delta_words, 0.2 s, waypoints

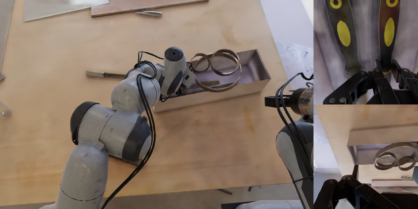R 392 727 366, -2 86 51, -100 2 -7, 88. L 93 1104 622, 10 98 15, -12 -14 98, 23. Camera 1132, -1 90 43, 100 1 0

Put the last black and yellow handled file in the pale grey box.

L right 3 down 4 near 5 cw 1 tipright 3 close 19
